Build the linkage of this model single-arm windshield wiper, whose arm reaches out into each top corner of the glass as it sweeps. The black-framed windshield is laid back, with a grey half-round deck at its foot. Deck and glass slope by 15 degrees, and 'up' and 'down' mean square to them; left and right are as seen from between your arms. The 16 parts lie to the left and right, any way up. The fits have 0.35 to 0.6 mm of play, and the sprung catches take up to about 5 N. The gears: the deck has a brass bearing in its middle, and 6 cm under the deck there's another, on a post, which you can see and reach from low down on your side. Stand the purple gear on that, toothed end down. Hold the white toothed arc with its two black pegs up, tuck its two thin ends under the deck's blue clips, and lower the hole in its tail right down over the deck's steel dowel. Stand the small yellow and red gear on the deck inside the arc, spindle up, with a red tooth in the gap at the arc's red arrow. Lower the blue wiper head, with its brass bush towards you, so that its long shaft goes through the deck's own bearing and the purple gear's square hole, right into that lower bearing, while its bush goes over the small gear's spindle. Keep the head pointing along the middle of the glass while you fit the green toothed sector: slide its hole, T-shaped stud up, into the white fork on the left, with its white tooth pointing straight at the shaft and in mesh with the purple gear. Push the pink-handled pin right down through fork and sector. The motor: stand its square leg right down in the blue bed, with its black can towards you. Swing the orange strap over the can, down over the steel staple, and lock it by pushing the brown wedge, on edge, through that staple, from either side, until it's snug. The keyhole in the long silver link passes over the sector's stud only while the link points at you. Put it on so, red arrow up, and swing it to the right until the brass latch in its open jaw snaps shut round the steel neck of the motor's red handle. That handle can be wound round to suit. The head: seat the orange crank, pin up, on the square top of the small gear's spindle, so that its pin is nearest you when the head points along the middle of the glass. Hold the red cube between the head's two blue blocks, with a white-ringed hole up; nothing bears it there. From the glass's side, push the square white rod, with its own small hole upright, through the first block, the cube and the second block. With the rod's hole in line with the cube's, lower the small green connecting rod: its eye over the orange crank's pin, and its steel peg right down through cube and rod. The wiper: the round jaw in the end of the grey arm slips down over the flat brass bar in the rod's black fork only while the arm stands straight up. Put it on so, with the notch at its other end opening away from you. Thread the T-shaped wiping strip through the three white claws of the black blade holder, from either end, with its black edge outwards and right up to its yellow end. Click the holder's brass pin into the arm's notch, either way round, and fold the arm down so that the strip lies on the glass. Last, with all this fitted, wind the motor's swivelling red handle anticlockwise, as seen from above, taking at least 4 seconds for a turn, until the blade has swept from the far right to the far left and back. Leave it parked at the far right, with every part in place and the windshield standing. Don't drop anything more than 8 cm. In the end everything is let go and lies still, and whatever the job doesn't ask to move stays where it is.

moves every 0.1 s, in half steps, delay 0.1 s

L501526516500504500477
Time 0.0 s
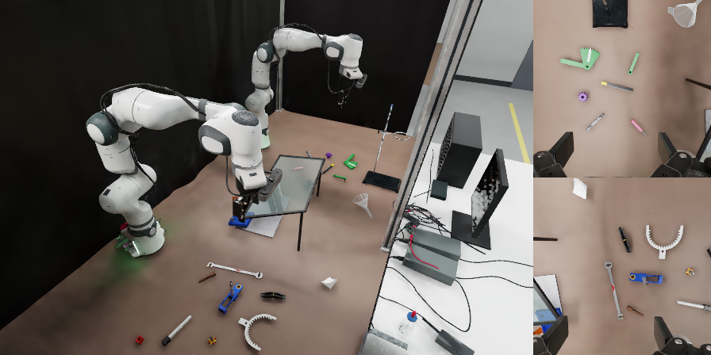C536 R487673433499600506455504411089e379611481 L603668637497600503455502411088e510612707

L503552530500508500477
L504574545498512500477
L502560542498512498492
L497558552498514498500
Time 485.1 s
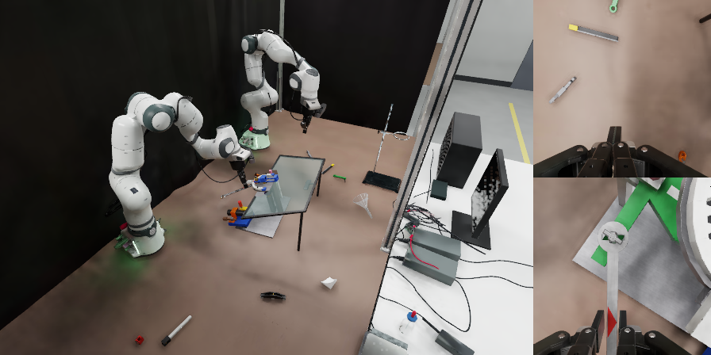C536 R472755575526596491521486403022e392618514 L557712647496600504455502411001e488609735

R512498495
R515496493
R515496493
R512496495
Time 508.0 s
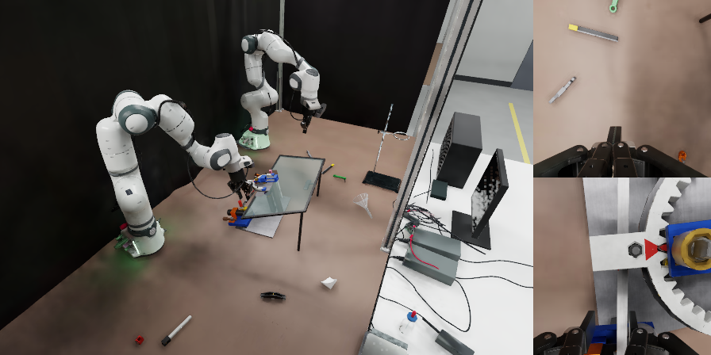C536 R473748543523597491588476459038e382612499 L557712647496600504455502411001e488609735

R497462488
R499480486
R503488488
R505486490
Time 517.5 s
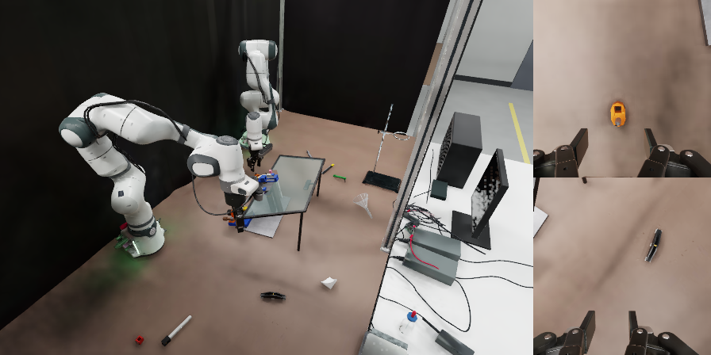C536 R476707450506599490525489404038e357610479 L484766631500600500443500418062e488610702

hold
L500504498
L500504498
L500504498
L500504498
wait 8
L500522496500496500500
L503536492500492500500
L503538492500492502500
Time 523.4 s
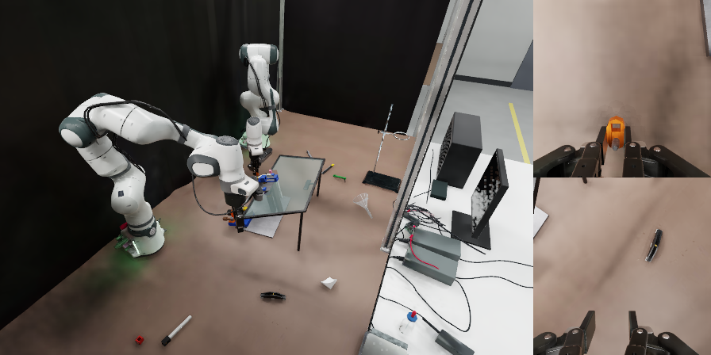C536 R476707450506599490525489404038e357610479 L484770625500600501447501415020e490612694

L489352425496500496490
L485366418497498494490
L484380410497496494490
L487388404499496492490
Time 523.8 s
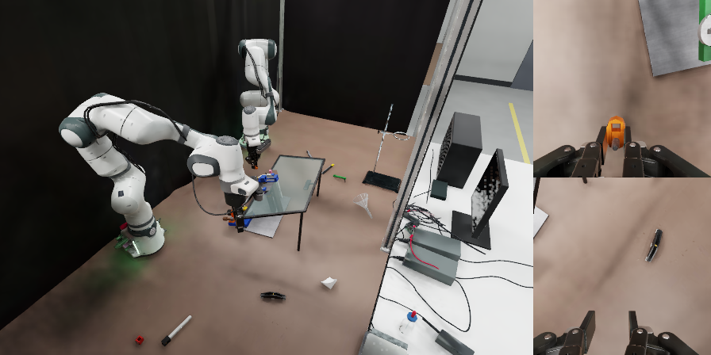C536 R476707450506599490525489404038e357610479 L483749612504600498447500415020e487609705

L491394399499496490490
L494400393499496488490
L495408385499496488490
L491416379499496488490
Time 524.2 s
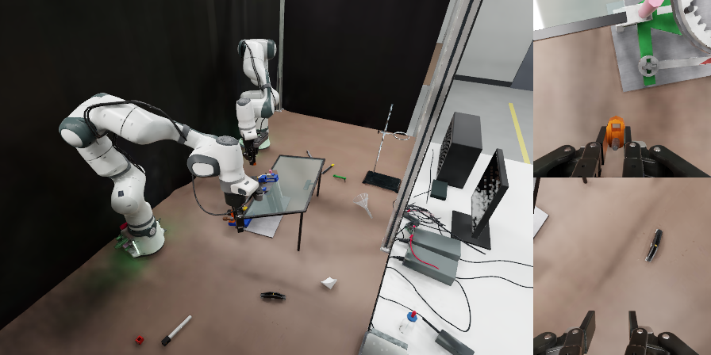C536 R476707450506599490525489404038e357610479 L482733597510599494449500414020e487610704

L491424375501496488490
L490426371501496488490
L490428369499494486490
L490426365497494484490
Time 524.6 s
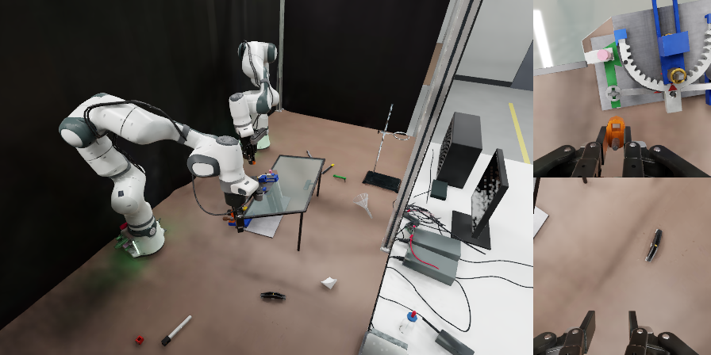C536 R476707450506599490525489404038e357610479 L482720579518598492452502413020e488612695

L490454387499496490490
L490482411
L494502437
L500516462
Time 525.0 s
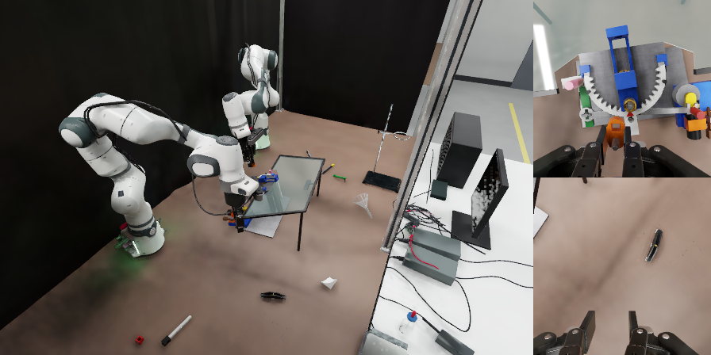C536 R476707450506599490525489404038e357610479 L482714562524597490454502411020e489617683

L500516482
L501512494
L502508498
L502504498
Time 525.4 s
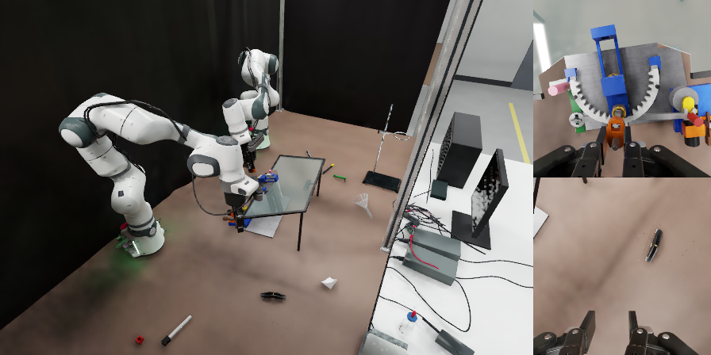C536 R476707450506599490525489404038e357610479 L483719558524597491454503411020e489620677

L502504498
L500506498
L500506498
hold
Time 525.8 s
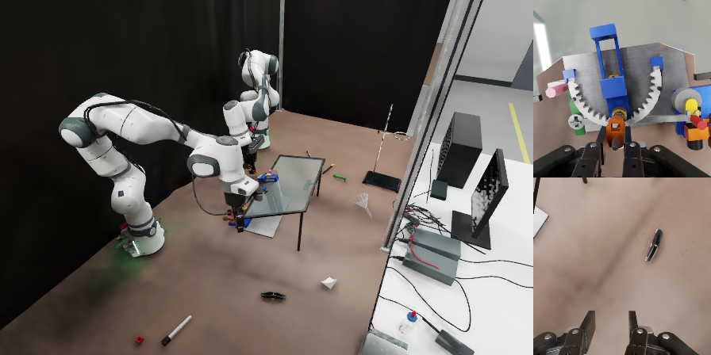C536 R476707450506599490525489404038e357610479 L484721558524597492454504411020e489621677

hold
L498492502
L498490502
L498490502
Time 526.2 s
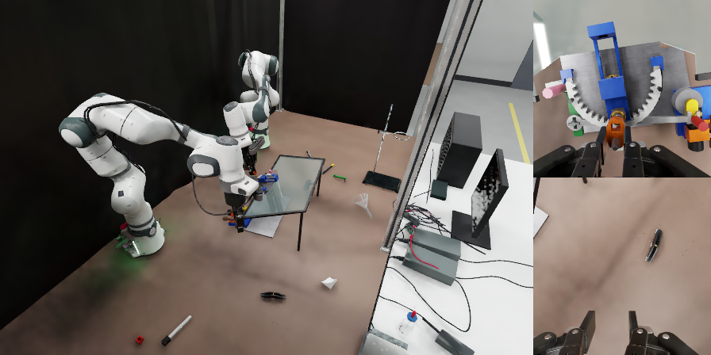C536 R476707450506599490525489404038e357610479 L484722558524597492454504411020e490621676

L498490502
L498490504
L496492504
L497494506
L499494506
L501496506
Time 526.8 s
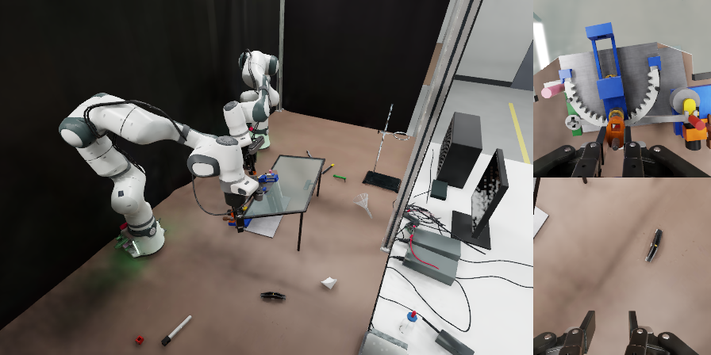C536 R476707450506599490525489404038e357610479 L483721557524597491454503411020e490621676

L501496506
L501498506
L501500508
L499502506
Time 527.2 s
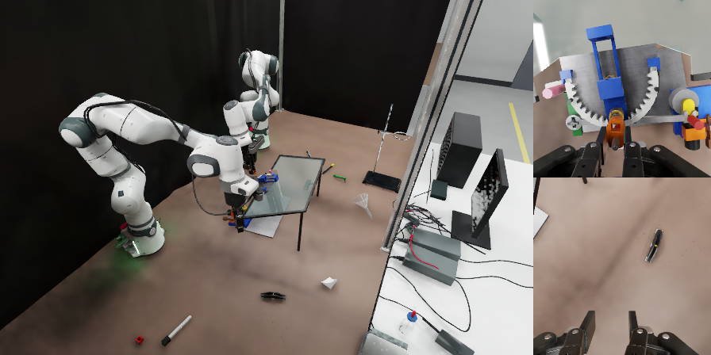C536 R476707450506599490525489404038e357610479 L484720557524597491454503411020e490621676

L499502506
L500502504
L500502504
L498502504
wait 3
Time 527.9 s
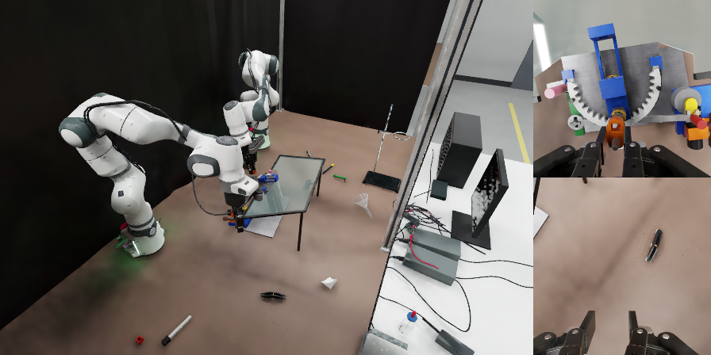C536 R476707450506599490525489404038e357610479 L484721558524597492454504412020e490621676

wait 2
L500506498
L500514498
L500516496
L501520494498498502490
L501522490
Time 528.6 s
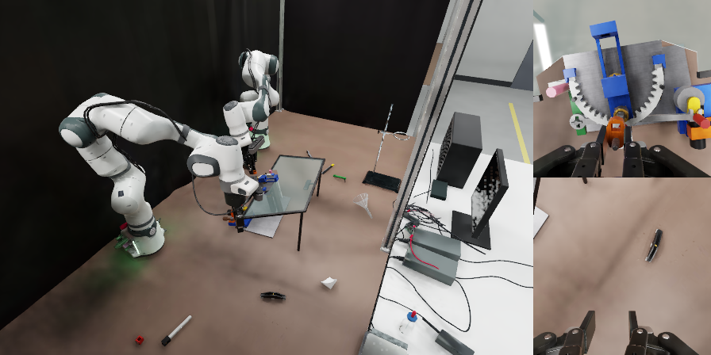C536 R476707450506599490525489404038e357610479 L484721559524597492453504412020e490621677

L501522490
L501518488
L501514488
L499512486
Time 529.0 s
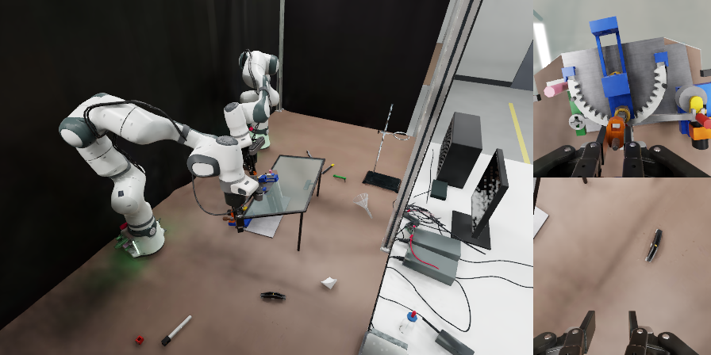C536 R476707450506599490525489404038e357610479 L484723559524597492453504412020e490621677

L499510486
L499510486
L499510486
L501510488
L501510490
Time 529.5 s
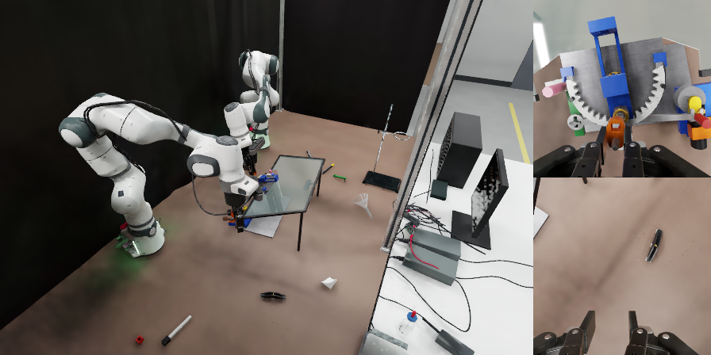C536 R476707450506599490525489404038e357610479 L484723559523597491453503412020e490621677

L501510492
L501506492
L501502494
L501498494
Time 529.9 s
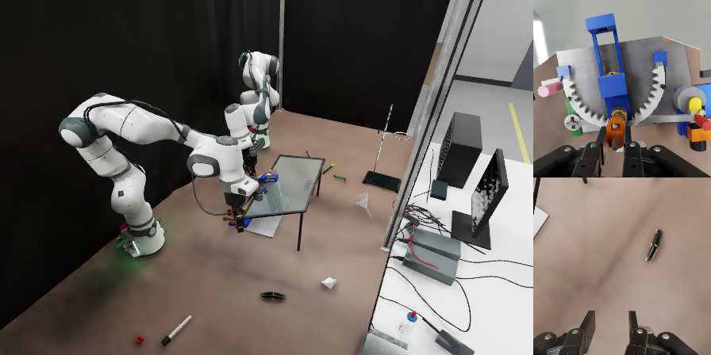C536 R476707450506599490525489404038e357610479 L484725558523597491454503411020e490621676

L501496494
L501496494
L500498496
hold
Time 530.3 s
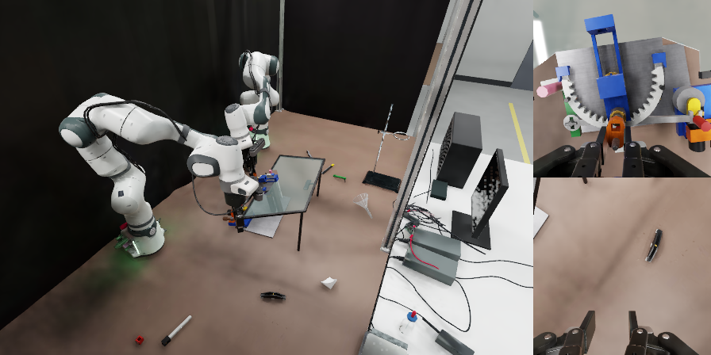C536 R476707450506599490525489404038e357610479 L484724558523597491454502411020e490621676

hold
hold
hold
hold
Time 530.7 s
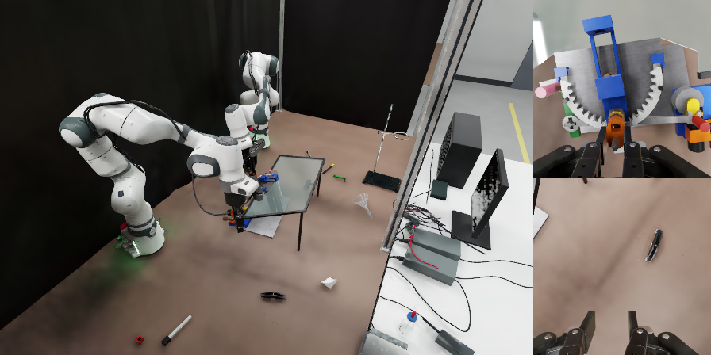C536 R476707450506599490525489404038e357610479 L484725558523597491454502411020e490622675

hold
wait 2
L502498500
hold
hold
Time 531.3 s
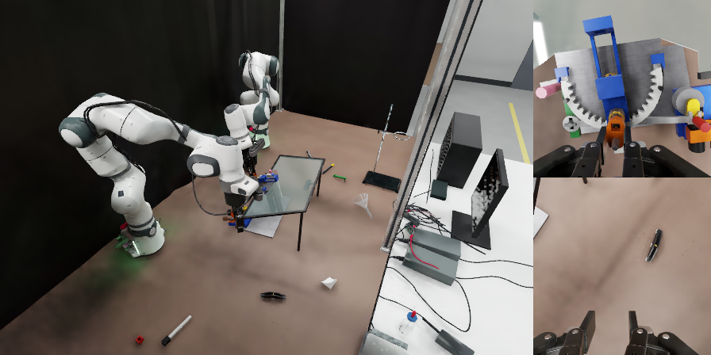C536 R476707450506599490525489404038e357610479 L484724558523597491454503411020e490622675

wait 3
L502504500
L502506500
L502508498
L502510498500498500490
L502512498
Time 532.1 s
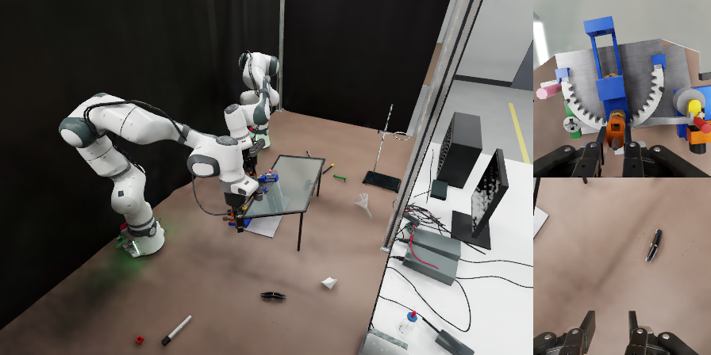C536 R476707450506599490525489404038e357610479 L484725558524597491454503411020e490622675

L502512496
L502512496
L502512496
L502508496
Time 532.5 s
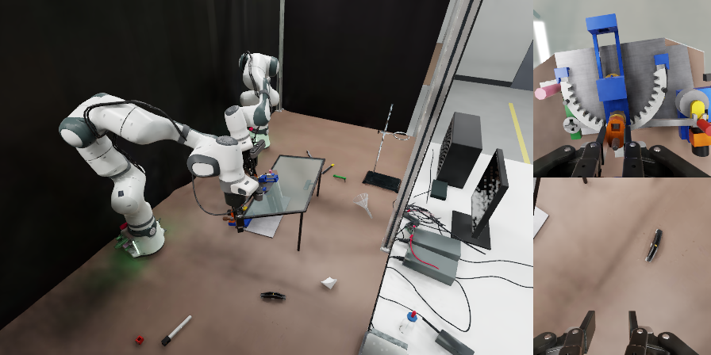C536 R476707450506599490525489404038e357610479 L485726558524597492455504411020e490622674

L500506496
L500504496
L500504496
L500504496
L500504496
L500502496
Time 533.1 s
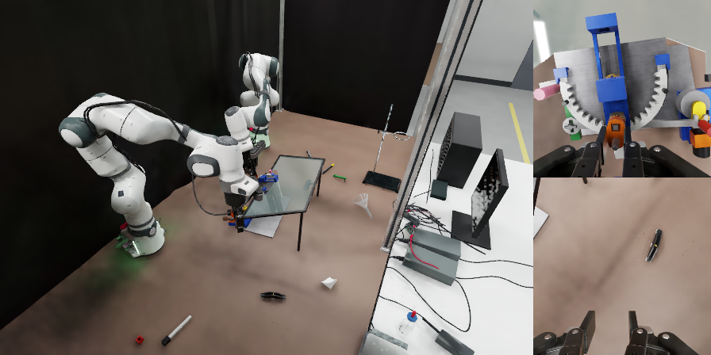C536 R476707450506599490525489404038e357610479 L485727558524597492455504411020e490623674

hold
hold
hold
hold
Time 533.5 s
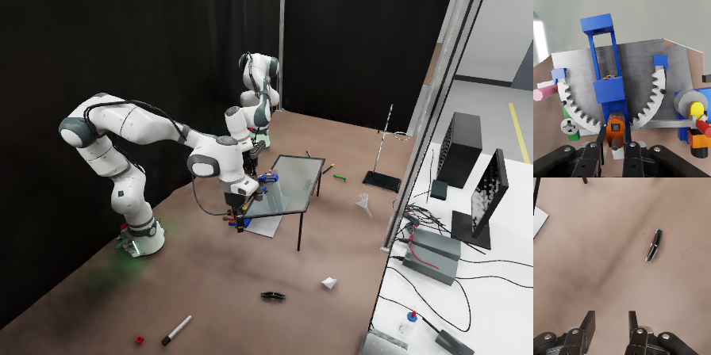C536 R476707450506599490525489404038e357610479 L485727557524597492455503411020e490623674

hold
L500502502500500500526
L500502502500500500526
L500502502500500500526
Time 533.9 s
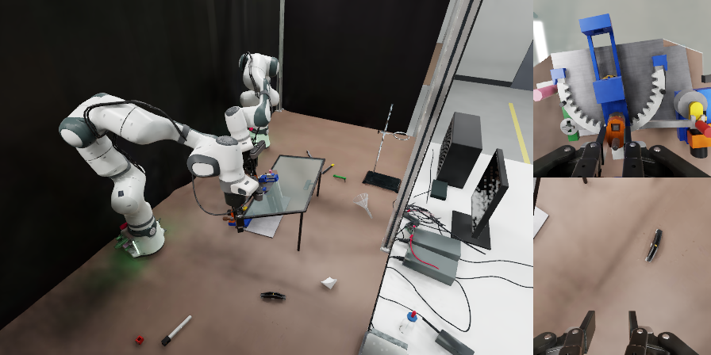C536 R476707450506599490525489404038e357610479 L485727557524597491455503411024e490623674

L500502502500500500517
L500500504500500500505
L498498504
L498496504
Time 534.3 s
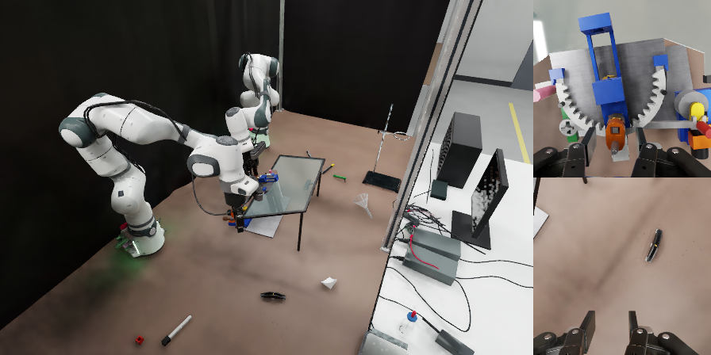C536 R476707450506599490525489404038e357610479 L485728557524597491455503411045e490623674

L500496502
L500496502
L500496502
L500496502
L500496502
L496482504
L491468505
L487444507
L483424510
L485434513
L487454511
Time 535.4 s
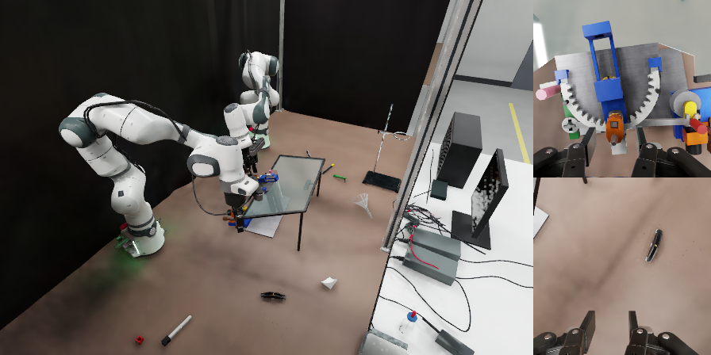C536 R476707450506599490525489404038e357610479 L484722557525596490455502411045e490621676

L491478511
L493494509506500503500
L493500507506500505500
L493500507506500505500
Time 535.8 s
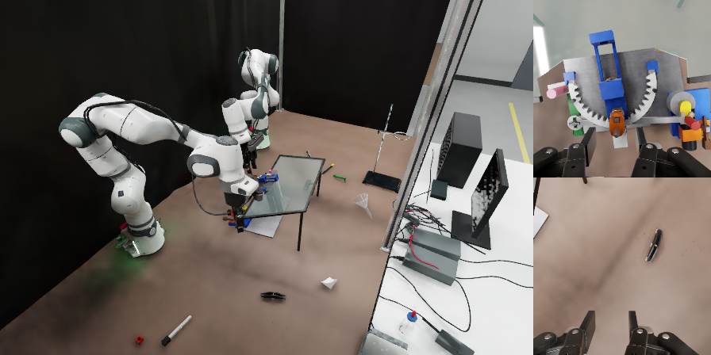C536 R476707450506599490525489404038e357610479 L483718557526596489455502411045e489620678

L491500505506500505500
L492498503504500504500
L494498499
L496500496
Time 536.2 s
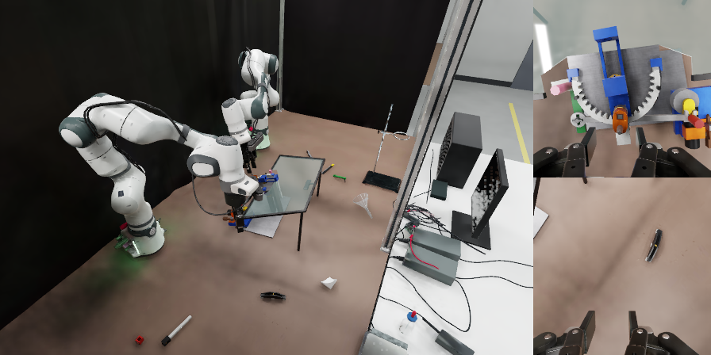C536 R476707450506599490525489404038e357610479 L483718559525596491456503410045e489620678

hold
hold
L500502498
L502504498
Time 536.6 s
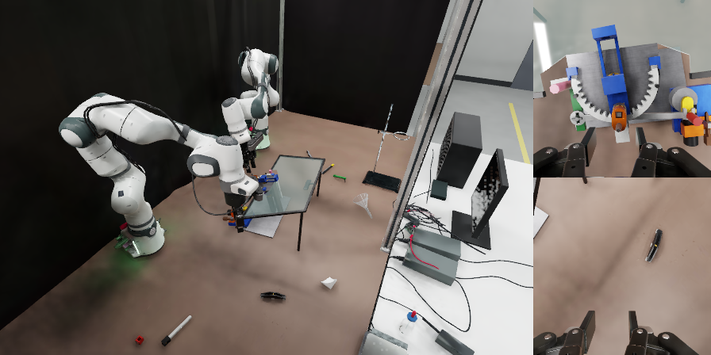C536 R476707450506599490525489404038e357610479 L482717558524597491455503411045e489620678

L502504498
L500504498
L498504498
L498502498
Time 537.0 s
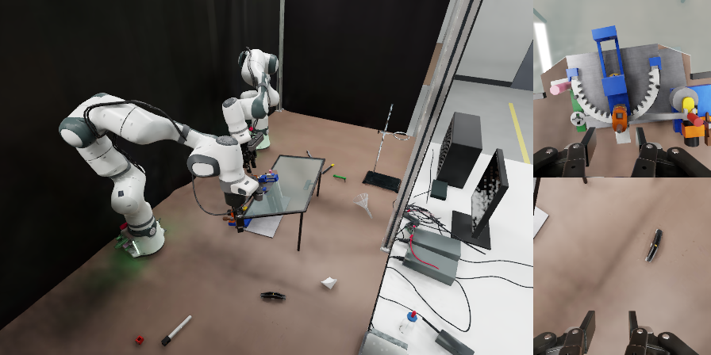C536 R476707450506599490525489404038e357610479 L483717559524597491455503411045e489620678

hold
hold
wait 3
R495506489500510500524 L525494512502500502500
R488512479500522498524 L552488527
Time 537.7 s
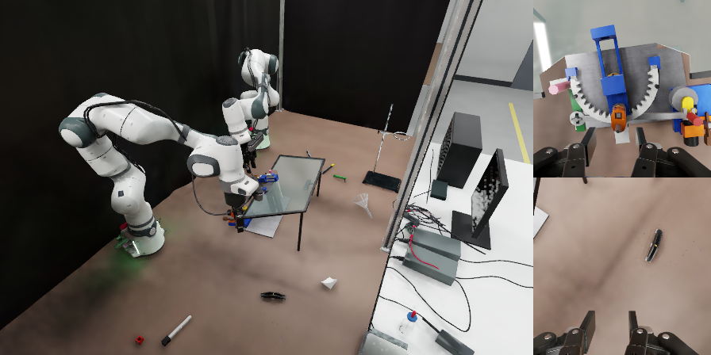C536 R476707450506599490525489404039e357610479 L483718558524597491455503411045e490620677

R483516470500532498523 L575482541502500504500
R486516473500528498511 L566480542
R486516473500528498500 L569474555500500502500
R487518471500532496500 L568472565500500502500
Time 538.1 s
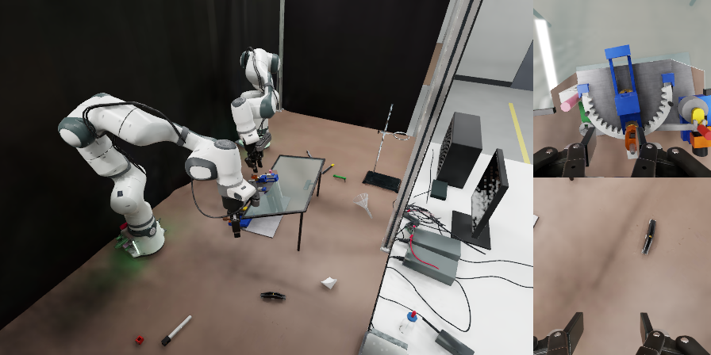C536 R474708447505599491514490401062e357610479 L492717560521598494455504411045e492619679

R485520466500536496500 L574472571
R489516471498528496500 L563476562498500502500
R487518471498530498500 L566478564
R487518469498532498500 L572480565498500502500
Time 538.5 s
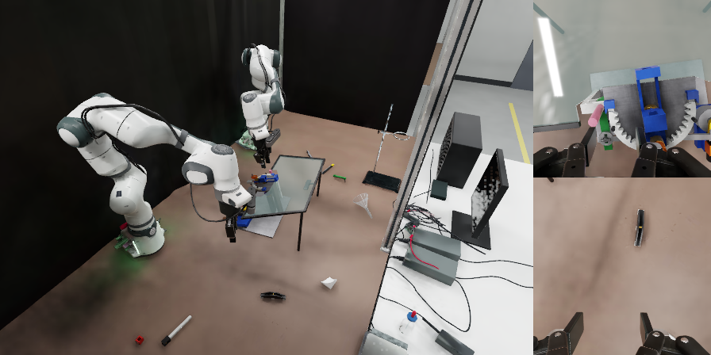C536 R471711443504599491499491400062e356610479 L501714565519598495455504411045e494617684

R485520463498536498500 L580482570500500504500
R489518467498528498500 L565484560
R487518463498528498500 L569484561
R487520463496532498500 L569484563498500502500
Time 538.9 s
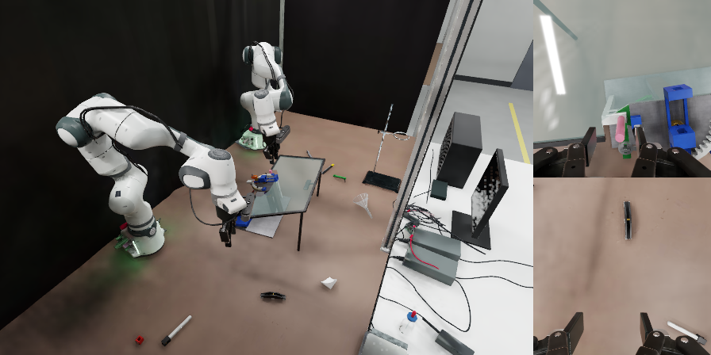C536 R468713439503600491485492402062e356610479 L512712571517599496455504411045e495614690

R486524459496536498500 L576484567
R489520465496528498500 L563486560
R487522463496530498500 L567486562498500502500
R488524459496532500500 L566488564498500504500
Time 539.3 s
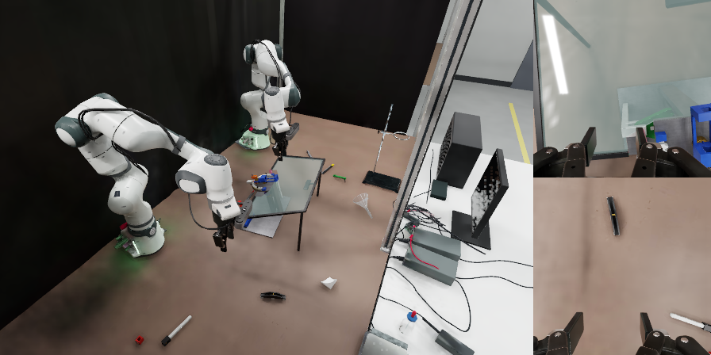C536 R466715436503600492470493405062e356610479 L523711577515599497455504411045e496613694

R484526454496536500500 L574488567
R490522461496528500500 L561490560498498502500
R488524459496530500500 L563490560498498502500
R488526457494532499500 L563492562498498504500
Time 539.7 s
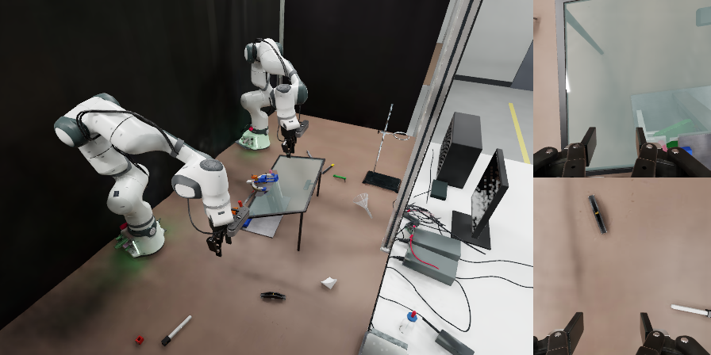C536 R463717432503600492456494410062e355610479 L534710583513599498455504411045e497612697

R484530452494536501500 L572492567
R488526459494528501500 L559492560498500502500
R488528457496528502500 L561494560498500502500
R486528455496532502500 L561494562500500504500
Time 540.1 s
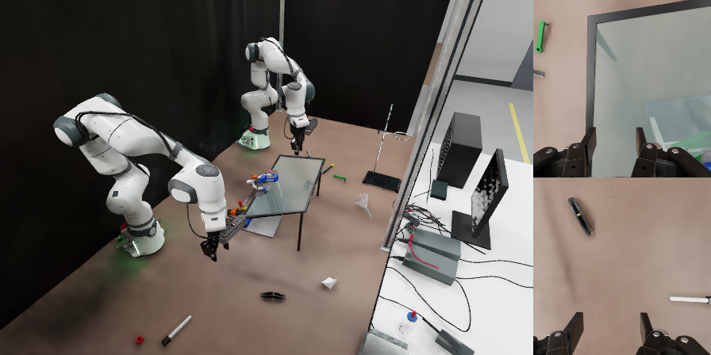C536 R460719428503600492444495417062e355610479 L544710589510599499455504411045e498611699

R482530450496536502500 L568494565
R488526457496530502500 L555494557
R486528459496530502500 L557494561500498504500
R486528459496532502500 L558496564
